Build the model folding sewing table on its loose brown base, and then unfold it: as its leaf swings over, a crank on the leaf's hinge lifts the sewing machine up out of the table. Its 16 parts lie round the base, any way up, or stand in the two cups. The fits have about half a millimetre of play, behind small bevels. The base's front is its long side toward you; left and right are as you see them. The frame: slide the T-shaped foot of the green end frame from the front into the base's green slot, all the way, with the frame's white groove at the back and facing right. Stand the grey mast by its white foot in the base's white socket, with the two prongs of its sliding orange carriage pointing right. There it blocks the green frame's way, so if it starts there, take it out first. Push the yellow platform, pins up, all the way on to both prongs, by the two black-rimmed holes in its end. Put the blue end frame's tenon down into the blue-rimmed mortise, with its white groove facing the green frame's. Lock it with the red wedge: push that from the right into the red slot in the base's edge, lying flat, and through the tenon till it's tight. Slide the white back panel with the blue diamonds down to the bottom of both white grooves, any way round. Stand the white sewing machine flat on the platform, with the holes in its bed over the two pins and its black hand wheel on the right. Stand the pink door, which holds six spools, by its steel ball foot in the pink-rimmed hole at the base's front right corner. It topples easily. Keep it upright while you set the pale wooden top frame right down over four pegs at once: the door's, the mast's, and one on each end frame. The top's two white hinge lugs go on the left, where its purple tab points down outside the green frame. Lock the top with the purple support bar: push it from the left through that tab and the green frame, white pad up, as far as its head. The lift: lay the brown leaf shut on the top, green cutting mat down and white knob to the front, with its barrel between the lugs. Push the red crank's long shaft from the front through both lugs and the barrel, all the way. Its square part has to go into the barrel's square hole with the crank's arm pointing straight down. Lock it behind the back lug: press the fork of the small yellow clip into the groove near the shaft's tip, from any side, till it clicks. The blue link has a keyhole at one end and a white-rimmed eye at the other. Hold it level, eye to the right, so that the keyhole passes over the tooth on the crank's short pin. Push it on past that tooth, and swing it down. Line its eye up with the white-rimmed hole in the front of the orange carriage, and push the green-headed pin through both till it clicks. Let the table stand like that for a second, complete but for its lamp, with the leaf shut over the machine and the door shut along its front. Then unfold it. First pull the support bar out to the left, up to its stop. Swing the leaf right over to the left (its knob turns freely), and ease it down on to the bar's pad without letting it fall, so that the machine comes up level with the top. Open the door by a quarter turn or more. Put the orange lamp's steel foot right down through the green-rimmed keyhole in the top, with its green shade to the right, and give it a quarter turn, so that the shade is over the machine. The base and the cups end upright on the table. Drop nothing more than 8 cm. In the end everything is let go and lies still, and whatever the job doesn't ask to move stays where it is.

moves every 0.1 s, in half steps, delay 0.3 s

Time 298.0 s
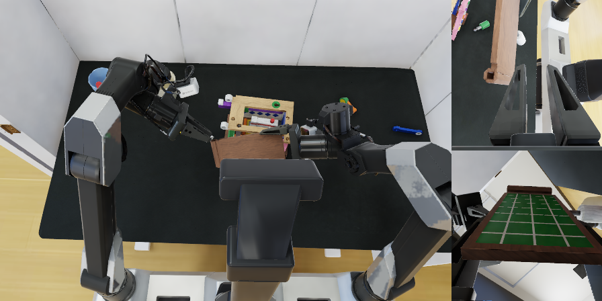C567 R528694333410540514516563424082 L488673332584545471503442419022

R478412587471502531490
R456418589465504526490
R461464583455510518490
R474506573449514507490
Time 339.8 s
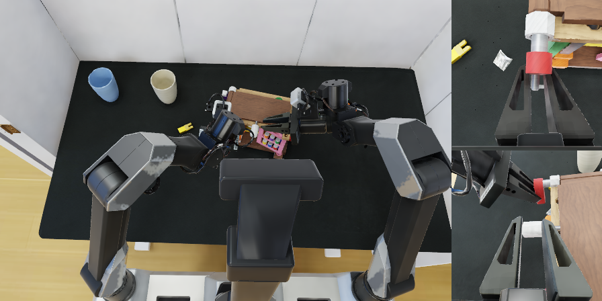C567 R522689350405529510516520597021 L495708355511574567599501483016

L505498506
L505498506
L505498506
L505498506
L505498506
L505498506
L503498503500502497490
L500498500500504497490
L497500497500506497490
L497500493499508498490
L498498494
L499498493
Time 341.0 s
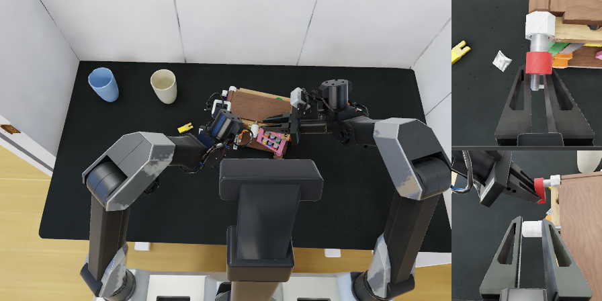C567 R522689350405529510516520597021 L495708355513573567598500481016

L499498493
L499498493
L502500493
L502500493
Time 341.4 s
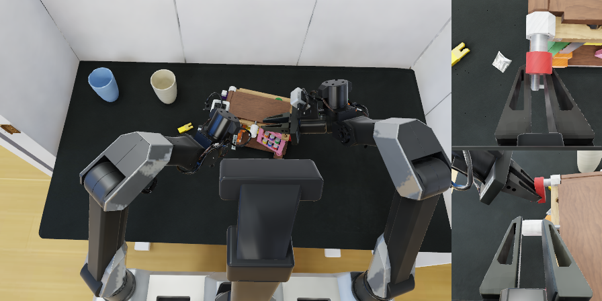C567 R522689350405529510516520597021 L494708355514573566598499479016

L501500494
L499500496
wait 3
L501500504
L503500510
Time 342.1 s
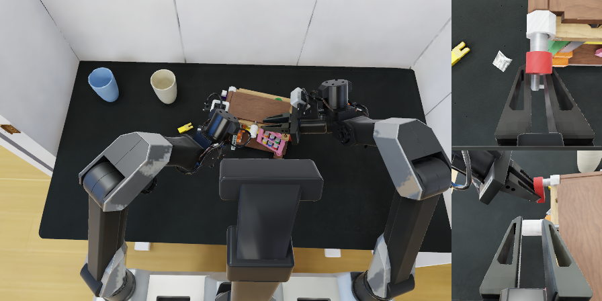C567 R522689350405529510516520597021 L494708355515574566598499479016

L504500515
L507500518
L507500518
L505500516
L504500512
L503500507
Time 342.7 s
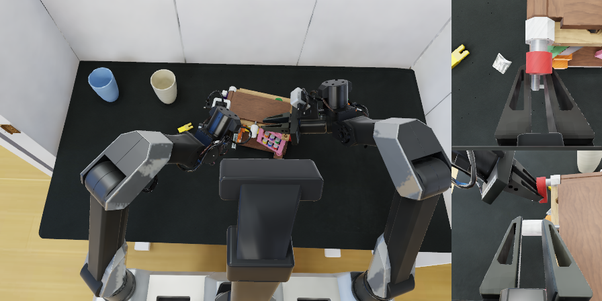C567 R522689350405529510516520597021 L495708357515574566598500478016

L502500506
L501500504
L501500504
L501500504
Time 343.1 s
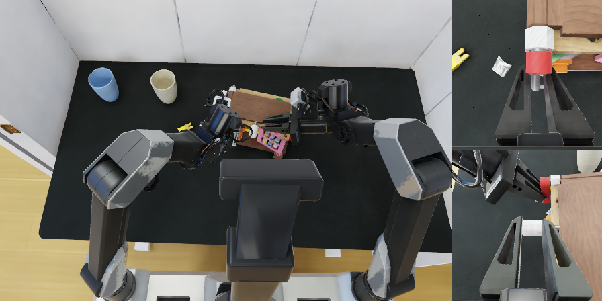C567 R522689350405529510516520597021 L495708358515574566598500478016

L501500504
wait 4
L500500500500498500516
L500500500500498500516
L500500500500500500512
hold
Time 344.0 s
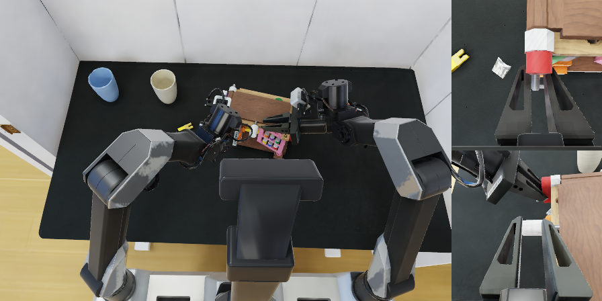C567 R522689350405529510516520597021 L495708358515574566598500479023

hold
hold
hold
hold
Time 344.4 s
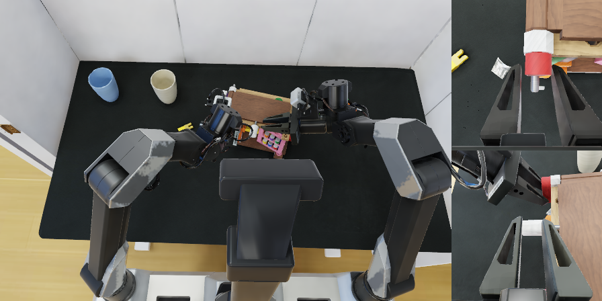C567 R522689350405529510516520597021 L495708358515574566598499479030

hold
L498490491
L499482483
L496472475
L496468470
L495470471
L496474475
L497484487
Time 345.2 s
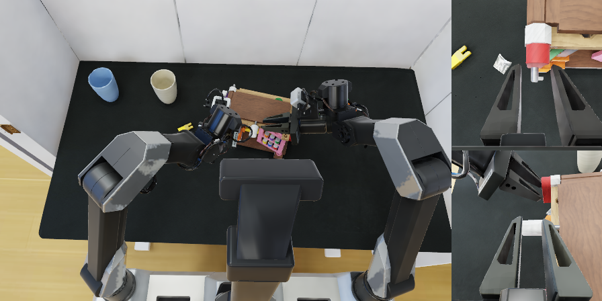C567 R522689350405529510516520597021 L494704355514574566598499479030

L498494494
hold
hold
hold
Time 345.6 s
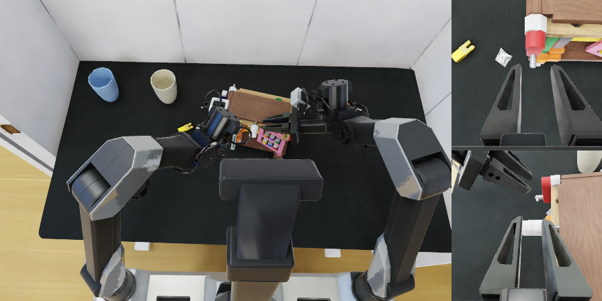C567 R522689350405529510516520597021 L494700352515574566598499479030

hold
L499506498494494492500
L496512498487486484500
L499512470478486479500
L505510442469486474500
L505508424465480469500
L505510417461474467500
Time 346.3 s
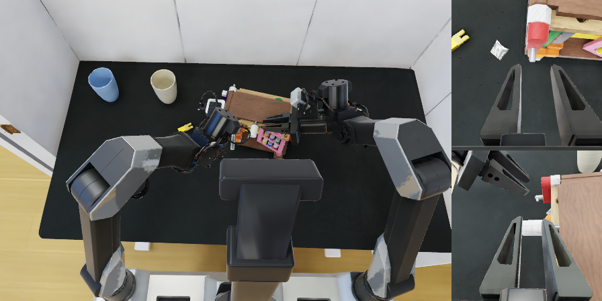C567 R522689350405529510516520597021 L494703349517578560598488488030

L499518442464466468500
L492522471469460471500
L486530499471454474500
L483534517474452475500
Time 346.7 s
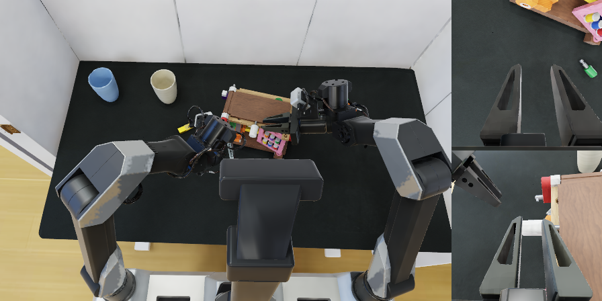C567 R522689350405529510516520597021 L495706334528587541590462519030

L480536532476450476500
L475538539476448476500
L469538548477446478500
L464538555477446478500
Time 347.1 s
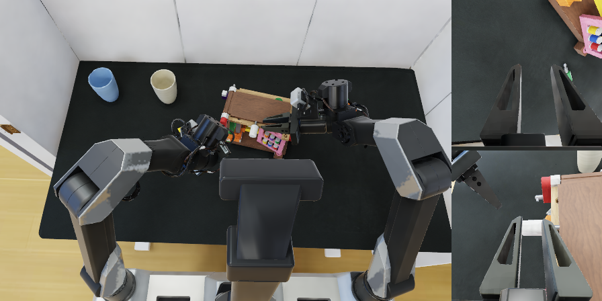C567 R522689350405529510516520597021 L492711337532588535568453556030

L458536560477446478500
L452536565480446478500
L445534565480446478500
L439532565477446478500
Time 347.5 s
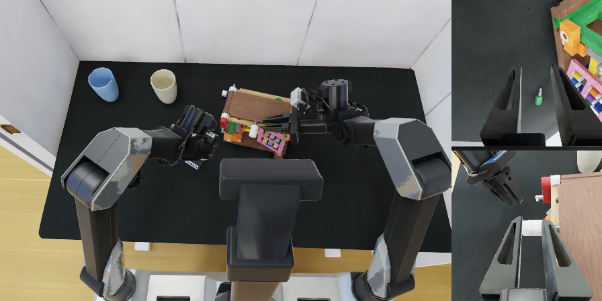C567 R522689350405529510516520597021 L485718347535588532531456584030

L432528565474446477500
L425526563474448477500
L425520553475452479500
L428514545475456479500
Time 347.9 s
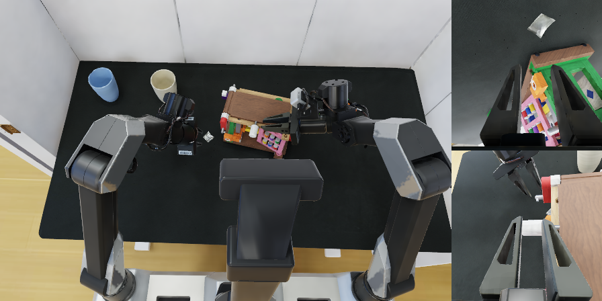C567 R522689350405529510516520597021 L475722358537587531494468595030

L444508535478466482500
L453506528480472485500
L475514520486482489500
L493520516489490493500
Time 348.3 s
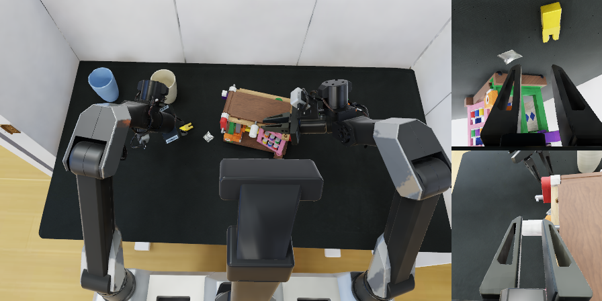C567 R522689350405529510516520597021 L461724367542586528460491591030

L499518508493496495500
L501510504
hold
hold
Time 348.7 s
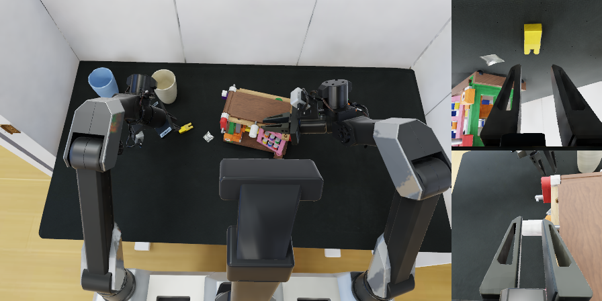C567 R522689350405529510516520597021 L459727369545586525454498589030

hold
L511512507
L520522509498502501500
L521526506
L518524506
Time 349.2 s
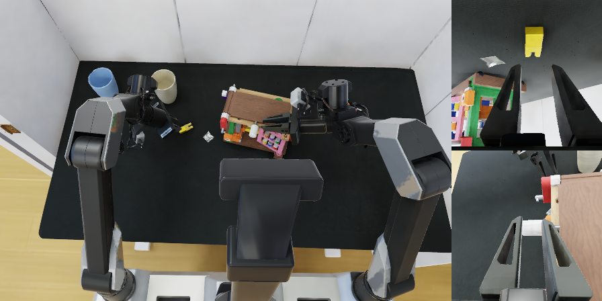C567 R522689350405529510516520597021 L459727370545586525453499588030

L512522506
L511520507
L509518505
L508514504
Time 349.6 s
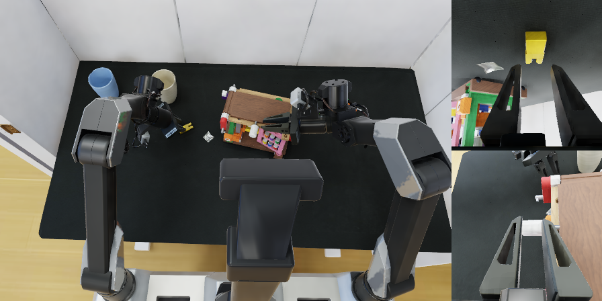C567 R522689350405529510516520597021 L463732371545586524454499589030

L508512504
L508512504
L508514504
L505508503
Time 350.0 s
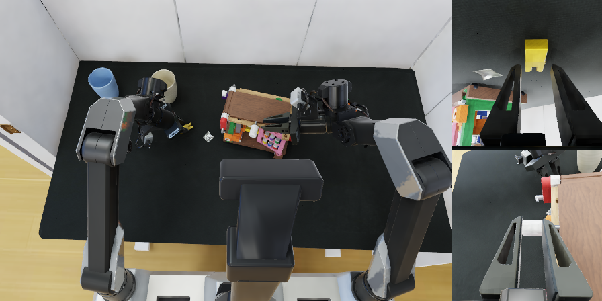C567 R522689350405529510516520597021 L464735372545586524454500589030

L503504500
hold
hold
hold
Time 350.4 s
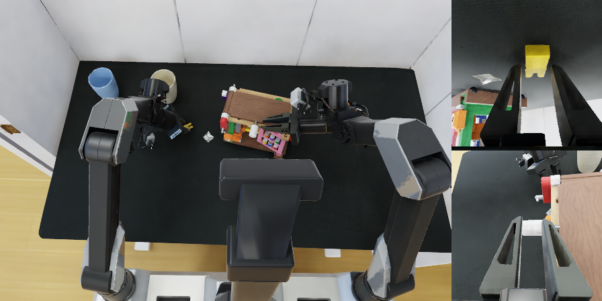C567 R522689350405529510516520597021 L465736372545586524454500589030

hold
L503500500500500500470
L501500502500500500470
L500500500500500500482
L500500500500500500482
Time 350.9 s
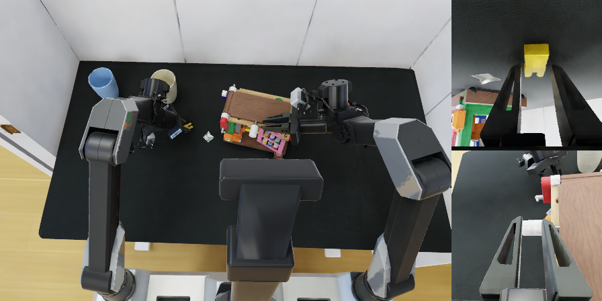C567 R522689350405529510516520597021 L465736372545586524454499589018

L500500500500500500482
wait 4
R498496523490506500500 L500482500
R496492547480510501500 L500462500
R496480575468518502500 L501436504508504504490
R497472592460524504500 L503418510515510506490
R500482602457526507500 L508416519527524514490
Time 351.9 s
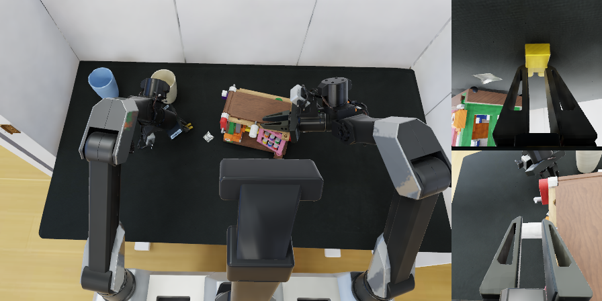C567 R521688354405529511519527594021 L465734371544587522454501589018

R503500606455526508500 L510422525538536521490
R506524590459524507500 L516432526541540526490
R506534575465520505500 L514438524542540530490
R506526552475514504500 L517442525541540531490
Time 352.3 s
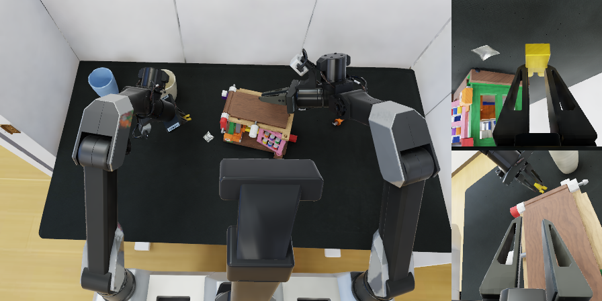C567 R521684373406530518532558575021 L465721374539587531470481594018

R505516537483510504500 L519444523539540533490
R504506517491506502500 L523448522540540534490
R503500507 L526450523539540535490
R501498502 L529452517537540537490
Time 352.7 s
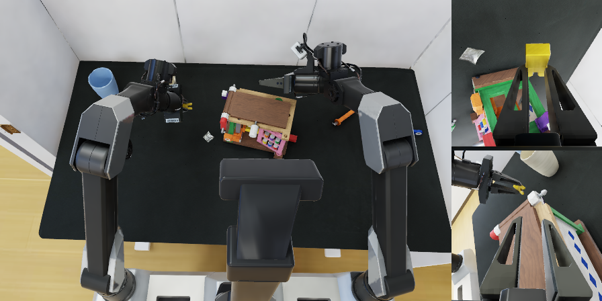C567 R522690384407530522538573557021 L468709380528584547512449585018

L531456516536538538490
L537458514536540538490
L543462512534540539490
L546466509533540538490
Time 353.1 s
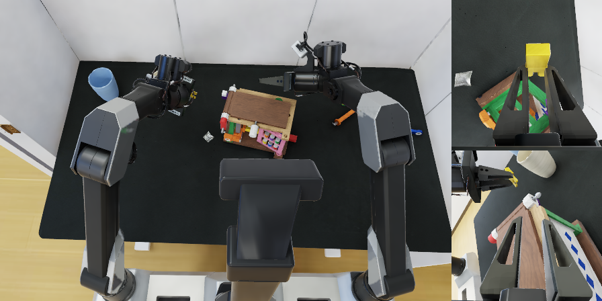C567 R522690385407530522538573557021 L472701384521577560546438563018

L552470507531542539490
L555474504531542539490
L561476502530542537490
L562484501528540534490
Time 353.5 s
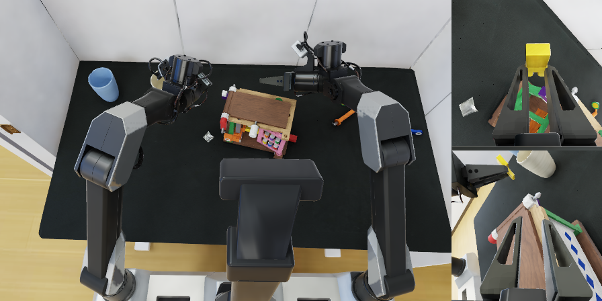C567 R522690385407530523538573557021 L481694387519567572579445529018

L561490499528538531490
L554504497524532527490
L549512497519526523490
L536524497511518517490
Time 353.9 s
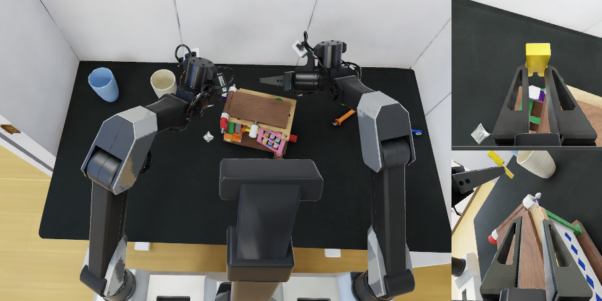C567 R522690385407530523538573557021 L494689388527553580594469489018

L526532497506512508490
L513526497501506504490
L505516496
L502504499
